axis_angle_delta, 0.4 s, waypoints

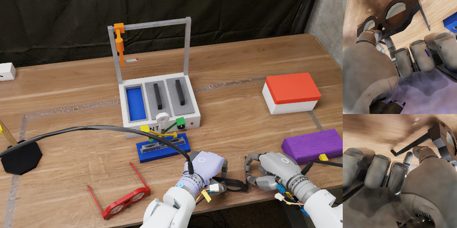R 410 -216 34, 28 39 -87, -92 37 -13, 4, tips -56 -154 225, -54 -165 226, -30 -142 132, -9 -144 128, 10 -152 121. L 389 -137 57, -1 -35 -94, 96 -27 10, 8, tips -50 164 211, -51 182 214, -25 158 120, -4 160 116, 15 165 107. Camera 37 98 885, 59 -13 -79, -22 -98 0

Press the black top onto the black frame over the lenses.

right position: -0.1 -0.1 0.0; rotation: -0.05 0.10 0.99 0.2; gripper: 0.4; index: 0.0 0.0 0.0
left position: -0.2 0.0 -0.4; rotation: 0.62 0.74 -0.27 0.6; gripper: 2.7; thumb: -0.5 -0.9 0.4; index: -0.2 0.5 0.2
